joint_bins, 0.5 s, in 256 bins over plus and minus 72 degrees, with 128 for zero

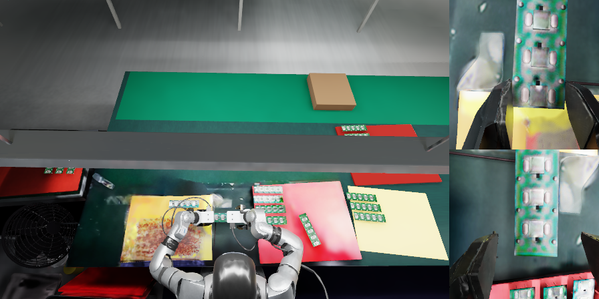R joints -59 -34 48 -22 -8 67 65, 276 -18 123, 16 39 -91, 98 4 19, 69. L joints -28 55 -24 -7 -5 19 -61, 279 105 87, 19 -65 -74, -98 -8 -19, 41. Camera 57 43 1172, 48 1 -88, 3 -100 1

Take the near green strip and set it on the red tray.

130 132 130 133 127 125 124 95 128 128 128 128 128 129 128 96
